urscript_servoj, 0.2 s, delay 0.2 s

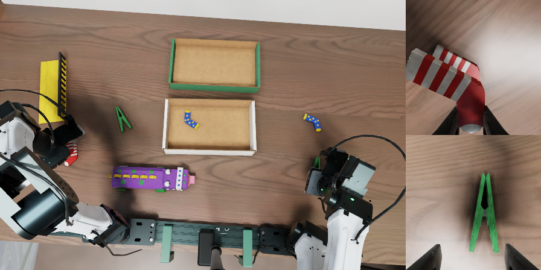R joints -24 47 23 -40 -8 -14, 187 -309 70, 46 -5 -89, -15 -99 -2, 48. L joints 43 97 58 -52 1 87, 201 440 60, 1 -2 -100, -68 -73 1, 18. Camera 10 23 925, 31 1 -95, 6 -100 1
servoj([-0.4125, 0.8240, 0.4028, -0.6937, -0.1412, -0.2423]) # right
rq_move(120) # right
servoj([0.7504, 1.6902, 1.0161, -0.9080, 0.0155, 1.5177]) # left
rq_move(204) # left

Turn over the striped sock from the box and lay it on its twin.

servoj([-0.4089, 0.8495, 0.3717, -0.6799, -0.1165, -0.2368]) # right
rq_move(117) # right
servoj([0.7620, 1.6983, 1.0027, -0.8930, -0.0062, 1.5069]) # left
rq_move(255) # left
